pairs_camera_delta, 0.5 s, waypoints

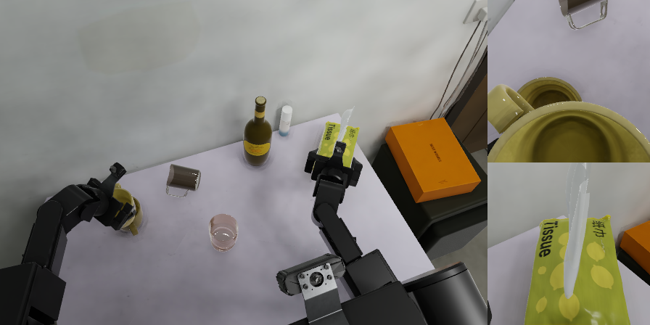R 257 -16 1283, 25 -55 80, 96 25 -14, 100. L -312 105 1142, 29 11 95, 80 51 -31, 84. Camera 1188, 2 -54 -84

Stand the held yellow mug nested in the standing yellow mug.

R: position x=+0 y=+0 z=+0 rotation rx=+0.0 ry=+0.0 rz=+0.1 grip=+1 | L: position x=-4 y=-22 z=+31 rotation rx=+0.5 ry=-0.1 rz=-1.0 grip=-40
